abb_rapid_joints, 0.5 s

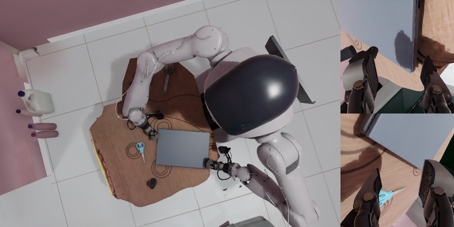R joints -23 -66 -13 -53 -145 11 -45, 411 -38 54, -11 69 -72, -20 69 69, 51. L joints 69 -15 1 -106 135 17 -17, 203 274 50, 55 -44 -71, -56 45 -70, 52. Camera 301 -39 1398, -3 -5 -100, -87 50 0
T_ROB_R: MoveAbsJ [-22.6,-65.7,-12.8,-52.8,-145.5,11.4,-45.5], vmax, fine, tool0;
T_ROB_R: g_MoveTo 50.9;
T_ROB_L: MoveAbsJ [68.6,-15.5,1.0,-105.7,135.1,16.8,-17.2], vmax, fine, tool0;
T_ROB_L: g_MoveTo 52.4;

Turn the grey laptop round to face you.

T_ROB_R: MoveAbsJ [-24.7,-66.8,-13.6,-53.2,-146.4,10.9,-42.8], vmax, fine, tool0;
T_ROB_R: g_MoveTo 49.6;
T_ROB_L: MoveAbsJ [71.5,-20.4,-4.5,-101.5,135.1,14.1,-15.5], vmax, fine, tool0;
T_ROB_L: g_MoveTo 51.8;
